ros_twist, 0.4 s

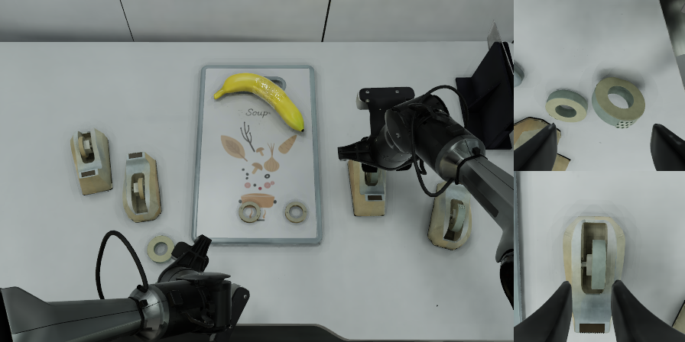R 372 -192 100, 20 0 -98, 7 -100 2, 26. L 178 143 71, 30 38 -88, -88 46 -11, 64. Camera 5 1 875, 41 1 -91, 1 -100 0

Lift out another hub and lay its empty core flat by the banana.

right_twist: {linear: {x: 0.000, y: 0.000, z: 0.000}, angular: {x: 0.00, y: 0.00, z: 0.00}}
right_gripper: {position: 0.026}
left_twist: {linear: {x: 0.079, y: 0.005, z: 0.012}, angular: {x: -0.40, y: -0.14, z: 1.24}}
left_gripper: {position: 0.024}
